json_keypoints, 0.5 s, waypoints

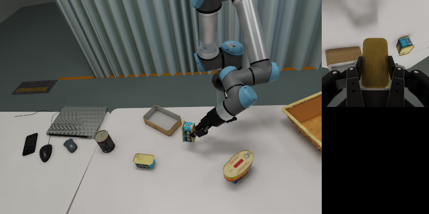R 528 99 112, 43 -60 -68, 90 33 28, 46. Camera 1020 538 954, -44 -56 -70, -63 75 -20
{"arm": {"points": [476.5, 171.6, 193.1, 497.9, 88.7, 102.7, 557.7, 110.3, 121.4]}}

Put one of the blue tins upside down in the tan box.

{"arm": {"points": [461.3, 13.6, 259.4, 509.6, -26.1, 156.2, 527.6, -35.5, 171.3]}}
